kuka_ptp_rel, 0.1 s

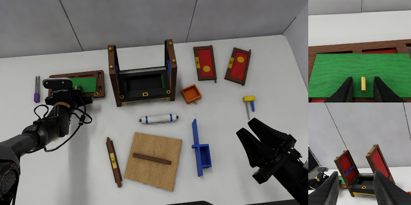R joints -8 52 -15 -61 -50 70, 262 -202 302, 84 55 1, 51 -76 -40, 40. L joints -9 125 -63 -13 -22 8, 514 238 41, 78 -5 -62, -6 -100 0, 23. Camera 156 6 760, 37 -4 -93, -9 -100 1

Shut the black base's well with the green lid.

R: GRIP(40.0)
L: PTP_REL {A1 0.01, A2 -0.04, A3 0.05, A4 0.02, A5 -0.01, A6 -0.01}
L: GRIP(22.4)
